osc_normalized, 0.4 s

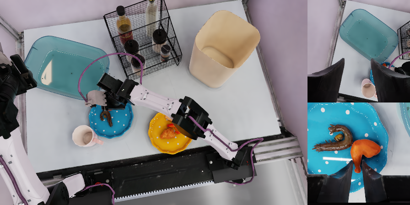R 308 150 27, -1 52 -85, 100 1 -1, 18. L 352 371 385, 80 15 -58, 18 -98 0, 54. Camera 25 17 1046, 26 -4 -97, -17 -99 -1

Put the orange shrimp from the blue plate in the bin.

[-0.001, -0.027, 0.178, -0.021, -0.004, -0.067, 1.00, 0.000, 0.000, 0.000, 0.000, 0.000, 0.000, -0.27]
